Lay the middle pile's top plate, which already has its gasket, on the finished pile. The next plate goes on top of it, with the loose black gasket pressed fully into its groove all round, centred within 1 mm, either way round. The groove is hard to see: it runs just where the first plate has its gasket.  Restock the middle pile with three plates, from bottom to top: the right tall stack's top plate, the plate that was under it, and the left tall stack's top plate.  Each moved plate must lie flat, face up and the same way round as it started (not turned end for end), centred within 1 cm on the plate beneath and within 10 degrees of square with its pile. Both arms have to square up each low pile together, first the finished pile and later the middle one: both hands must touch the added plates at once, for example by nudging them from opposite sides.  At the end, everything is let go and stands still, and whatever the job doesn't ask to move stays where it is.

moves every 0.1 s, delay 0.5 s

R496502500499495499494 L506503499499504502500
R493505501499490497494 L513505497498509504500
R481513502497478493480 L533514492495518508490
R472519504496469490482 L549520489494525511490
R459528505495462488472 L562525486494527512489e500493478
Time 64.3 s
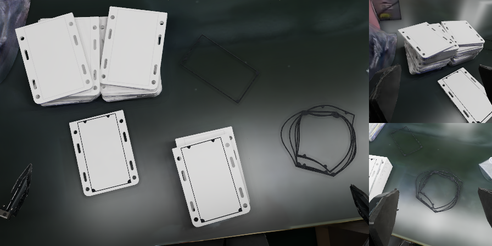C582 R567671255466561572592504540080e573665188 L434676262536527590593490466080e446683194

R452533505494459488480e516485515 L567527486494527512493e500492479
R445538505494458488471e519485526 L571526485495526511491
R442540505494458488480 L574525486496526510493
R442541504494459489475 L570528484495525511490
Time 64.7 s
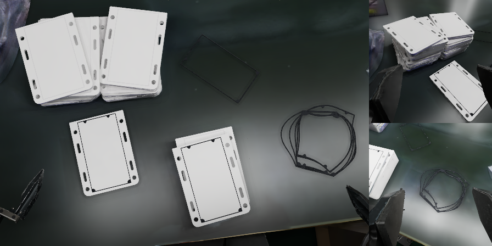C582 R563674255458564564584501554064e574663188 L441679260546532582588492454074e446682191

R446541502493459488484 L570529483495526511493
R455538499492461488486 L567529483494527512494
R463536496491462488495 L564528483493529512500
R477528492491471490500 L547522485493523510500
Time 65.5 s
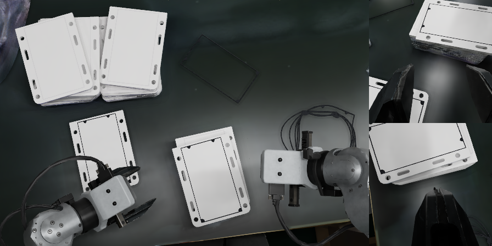C582 R528698256446584504500496600000e581658216 L488699250574558534543498410052e443681192

R498496504 L500499502
R498496504 L500498503
R498496504 L500498504
R498496503 L501498503
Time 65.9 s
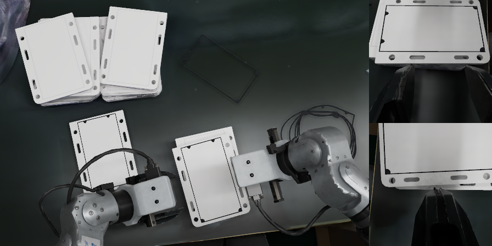C582 R524705253454588485477504597000e577660227 L498704246574566516525494403051e442682203

R499497502 L501498502
R499498502
R499498501
hold
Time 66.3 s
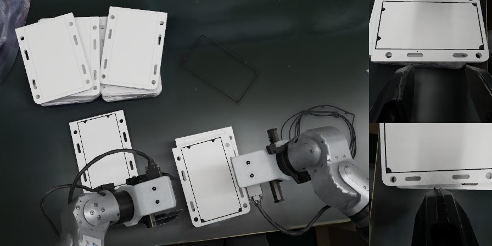C582 R524705253455588485477505597000e577660227 L497704246573567515525494403051e442682203

hold
hold
hold
R503505503 L500505503
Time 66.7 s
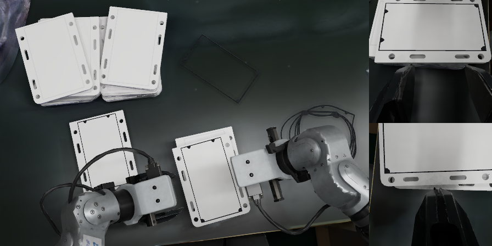C582 R524704253455588486476504597000e577659227 L497704247573567516526495403051e442682204

R506510505 L500510506
R506514504 L500514505
R503515501 L499514502
R501511499 L500510499
R501508499 L500507500
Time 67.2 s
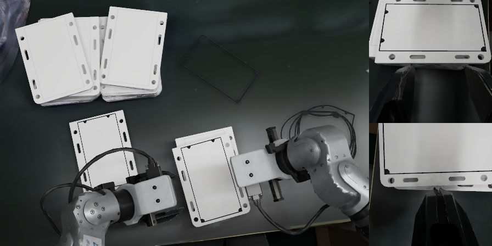C582 R524704254454588486476503597000e577660227 L498704247573566516526495403051e442682204

R500505498 L503504500
R497503497 L505503500
R494502496499500501500e501497502 L508501500500501499500
R492502495e500498502 L508501501
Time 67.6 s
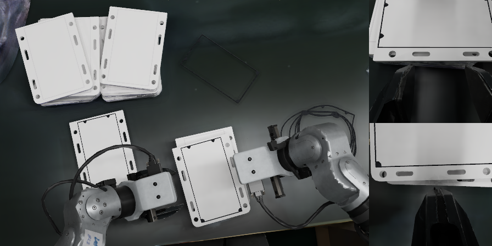C582 R525707255454588486476503597000e576661227 L498707248573566516525495403051e443682203

R492501494498499502500 L507502499500501499500
R493501493497499503500 L506502499
R492496494498498503500 L503497499500501499500
R490491495498498503500 L500491500
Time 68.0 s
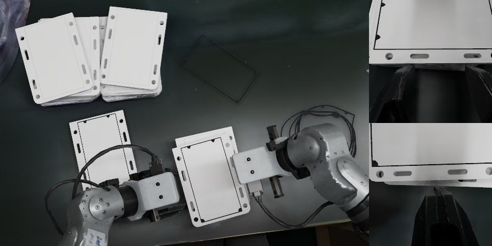C582 R525709255455588486476503597000e576661227 L499709248574566516525495403051e443683203

R480486498498498503500 L489485503
R470482502499498503500 L479480507501502498500
R457487506 L466483512501503497500
R449493508498500501500 L458486514500503497500
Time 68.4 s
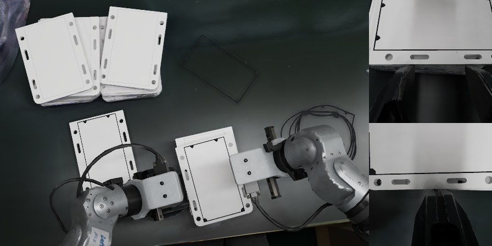C582 R524709255455588487477503597000e576661228 L500709249574566515524495403051e444683204

R445501510 L452494516500502496500
R446507510 L453497517501503495500
R452511508 L459500515502503495500
R459512507 L465500514503502495500
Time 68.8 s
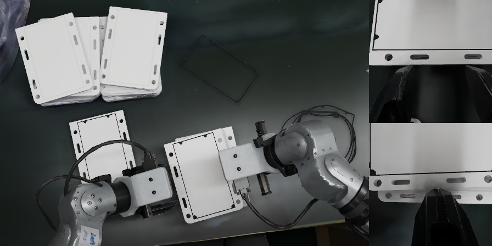C582 R519705256454588488476501597000e574661231 L495706250572567516526495403051e442682205

R471509503 L478498511503502495500
R478505502 L486497509503501496500e490489504
R486501499 L494495506503501497500e491490503
R491500498 L499495503502501497500
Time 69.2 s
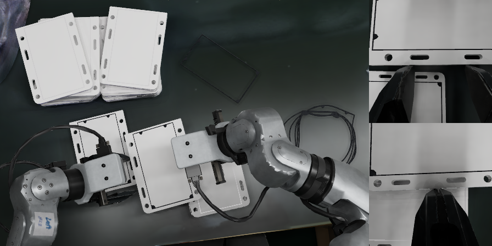C582 R499704261453588487478502597000e559664243 L476706255572568513524493403051e435677203

R494499497 L503495502502500496500
R494498497 L503495502502500497500
R494498497501497501500 L503494502502500497500
R494498497500497501500 L503494502502500497500
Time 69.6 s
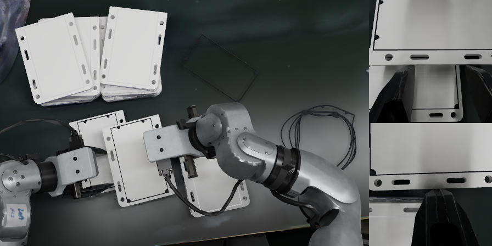C582 R491707263454588487479504598000e551666247 L467708257573567513523494403051e433675204

R494497497500497501500 L502495502
R494497497501498502500 L502495502
R493497497501497502500 L502496502
R493497497500497502500 L501496502
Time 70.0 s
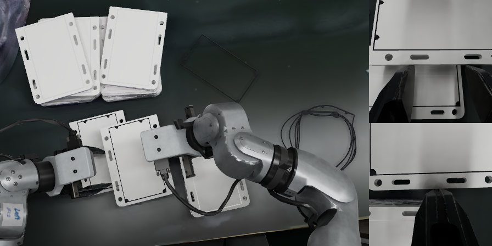C582 R490707263455588487479504598000e550666247 L466708257573567513523494403051e432673204

R493497497500497502500 L501496502
R493497497500497502500 L501496502
R493497497500497502500 L502496501
R493497497500497502500 L502495501
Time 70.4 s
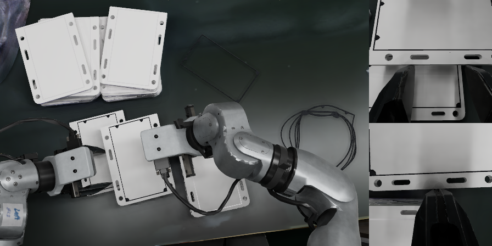C582 R491707263455588487479503598000e550666247 L466708258574566514523494403051e432673204

R490497497501498502500 L499495502
R487497498501498502500 L496495503
R476498502501498502500 L485498507
R467501504500497502500 L476500511
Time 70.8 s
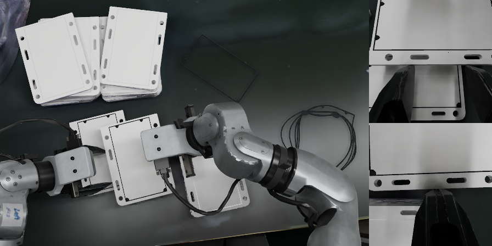C582 R490707263455588487479503598000e550666247 L466708258574566514523495403051e432673204

R462507506500497502500 L469505513e493490515
R460511506500497502500 L468508514502501497500e495490518
R464514504500497502500 L474513512502501498500
R474518504 L482517509502500497500
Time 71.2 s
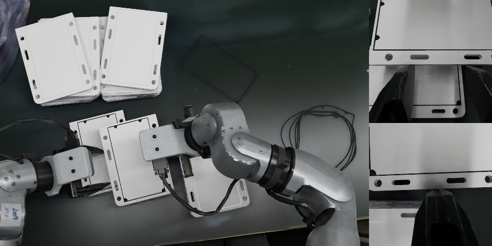C582 R489707263455588487479504598000e548666247 L465708258574566513523494403051e432673204

R480515499501496502500 L489516505502500498500
R485513498501496502500 L493515503
R488507496501496503500 L497510502
R490505496501497502500 L499506503e499496507
